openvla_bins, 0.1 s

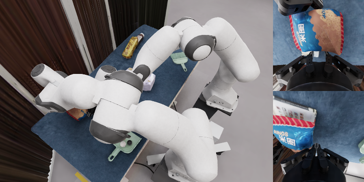R -267 130 952, -43 71 56, 79 59 -15, 1. L -382 45 1009, 13 41 90, -68 70 -22, 40. Camera 936, 0 -55 -83

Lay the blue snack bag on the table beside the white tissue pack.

138 127 129 127 129 131 1 139 126 129 128 130 129 121
